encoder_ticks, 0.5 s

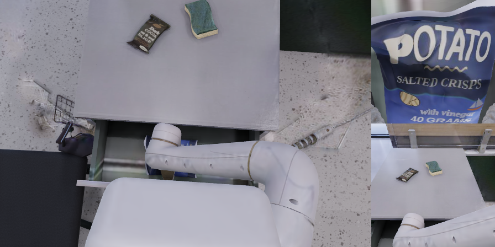R joints -7 12 77 124 -14 56 -11, 272 55 -210, -1 0 -100, 100 -1 -1, 158. Camera 154 -5 917, 21 1 -98, 5 -100 0
1964,2183,2929,3455,1887,2681,1919,158

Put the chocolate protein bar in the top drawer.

1851,2013,2932,3319,2075,2837,1717,158
